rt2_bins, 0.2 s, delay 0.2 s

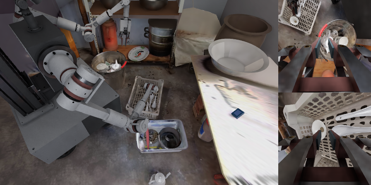R 609 -225 90, 53 24 -81, -74 -35 -58, 22. L 550 84 462, -25 -8 -97, -85 49 18, 21. Camera -87 -827 1166, 42 48 -77, 75 -66 0

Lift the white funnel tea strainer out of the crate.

0 131 129 120 128 128 128 186 128 128 128 128 128 128 182
